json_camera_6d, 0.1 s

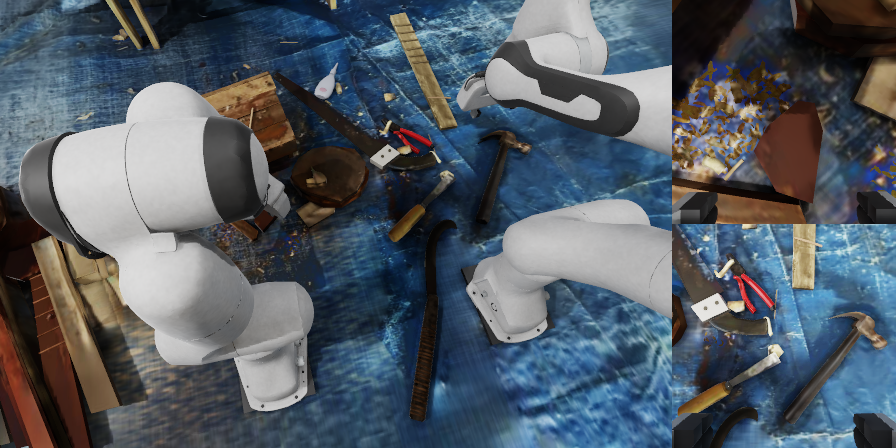R 356 -260 824, 2 38 92, 97 -25 9, 78. L -210 -53 980, 0 40 92, 87 45 -19, 78. Camera 970, 0 -40 -92
{"right": {"position": [0.356, -0.260, 0.824], "rotation": [-0.261, -0.890, 0.374, 0.965, -0.247, 0.086], "gripper": 0.078}, "left": {"position": [-0.210, -0.053, 0.980], "rotation": [0.485, -0.801, 0.351, 0.874, 0.446, -0.191], "gripper": 0.078}}

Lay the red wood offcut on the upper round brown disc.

{"right": {"position": [0.356, -0.260, 0.824], "rotation": [-0.261, -0.890, 0.375, 0.965, -0.247, 0.086], "gripper": 0.078}, "left": {"position": [-0.208, -0.055, 0.980], "rotation": [0.483, -0.803, 0.350, 0.876, 0.444, -0.191], "gripper": 0.077}}
